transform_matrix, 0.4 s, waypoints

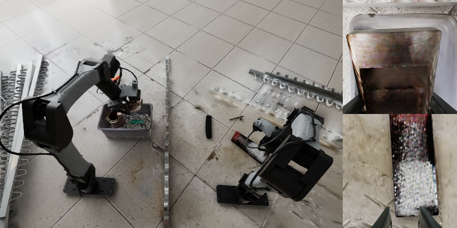R 186 -397 95, 11 21 -97, 72 -69 -6, 28. L 303 180 161, 2 -40 -92, -100 -6 1, 57. Camera -171 -26 828, 56 2 -83, 6 -100 1
right matrix: 0.682 0.723 0.114 0.186 0.695 -0.688 0.209 -0.397 0.230 -0.064 -0.971 0.095; gripper: 0.028
left matrix: 0.062 -0.998 0.016 0.303 -0.914 -0.063 -0.401 0.180 0.401 0.010 -0.916 0.161; gripper: 0.057

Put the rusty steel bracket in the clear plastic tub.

right matrix: 0.617 0.768 0.172 0.192 0.743 -0.640 0.194 -0.410 0.259 0.009 -0.966 0.111
left matrix: 0.061 -0.998 0.018 0.302 -0.914 -0.063 -0.400 0.181 0.400 0.008 -0.916 0.165; gripper: 0.016
